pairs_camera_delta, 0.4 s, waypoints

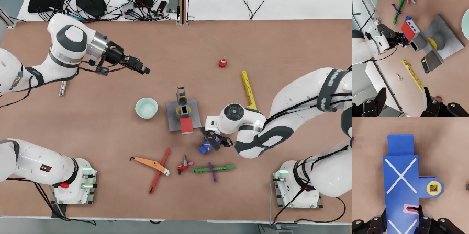R 221 113 1080, 2 37 93, -56 -77 32, 47. L -126 -188 864, 79 37 48, -45 -18 88, 62. Camera 1060, -3 -38 -93

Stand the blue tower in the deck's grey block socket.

R: position x=+15 y=-92 z=-121 rotation rx=-2.1 ry=+10.2 rz=+16.0 grip=-40 | L: position x=+0 y=+0 z=+0 grip=+1
